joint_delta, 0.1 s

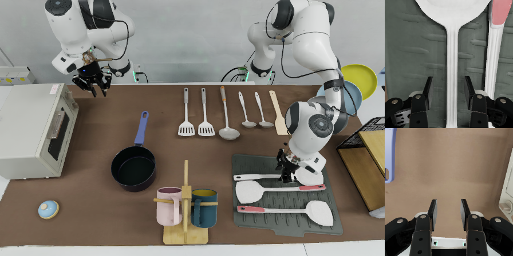R joints 26 -25 -20 -132 -8 108 7, 426 -376 234, -1 0 -100, 8 -100 0, 34. L joints -8 32 -4 -90 3 123 -99, 691 336 33, 0 0 -100, 100 1 0, 43. Camera 1056 -53 883, -58 4 -82, 3 100 2

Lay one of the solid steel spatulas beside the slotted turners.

R500500500500500500500499 L498505502497503514497501
